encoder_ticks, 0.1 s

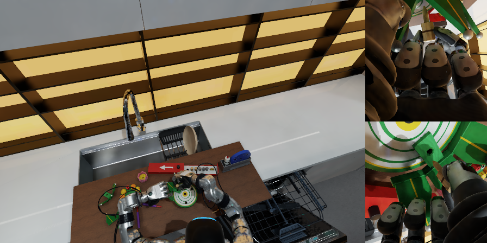R joints -57 -10 32 -12 -30 37 63, 273 97 132, -44 52 -73, -76 -65 -1, 13, tips 14 -93 141, 11 -117 139, 12 -90 92, 28 -90 92, 44 -95 87. L joints -16 49 16 9 5 -82 -47, 235 139 125, 24 -44 -86, 20 -85 49, 4, tips -4 105 129, -7 119 129, 0 97 84, 14 99 85, 28 102 82. Camera -56 61 1038, 63 1 -78, 1 -100 -1
1400,1936,2413,1915,1712,2466,2761,13,14,-93,141,11,-117,139,12,-90,92,28,-90,92,44,-95,87,1862,2600,2233,2150,2105,1115,1516,4,-4,105,129,-7,119,129,0,97,84,14,99,85,28,102,82

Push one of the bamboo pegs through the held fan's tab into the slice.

1408,1938,2417,1916,1712,2459,2755,0,14,-93,141,11,-117,139,12,-90,92,28,-90,92,44,-95,87,1862,2600,2233,2150,2105,1115,1516,0,-4,105,130,-7,119,129,0,97,84,14,99,85,28,102,82
